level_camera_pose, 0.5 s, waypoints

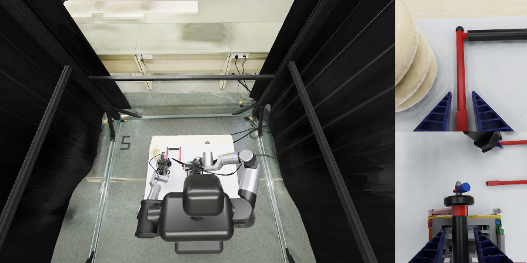R -48 1275 254, -50 87 0, -1 -1 100, 39. L -276 1428 379, 0 69 72, 100 -1 1, 30. Camera 1440, 1 91 42, 100 -1 0
R488819313450587500499499600039 L431857345500569572600499501030

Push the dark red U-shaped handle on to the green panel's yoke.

R488819313450587500499499600040 L431857345499569572600500501000
